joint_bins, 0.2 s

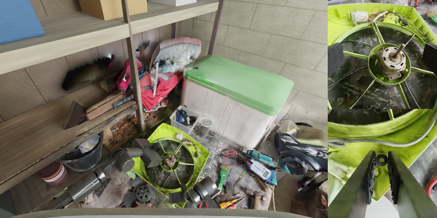R joints 109 -96 -121 -70 -3 72 25, 375 -107 77, 32 4 -95, 13 -99 0, 13. L joints -102 -96 135 -77 -13 40 12, 576 9 213, 46 -62 -64, -80 -60 0, 94. Torso joints 200. Base. Camera 58 2 1023, 74 0 -67, 0 -100 1

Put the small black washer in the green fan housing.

129 128 128 134 128 123 128 0 128 128 128 128 128 128 128 255 128 128 128 128
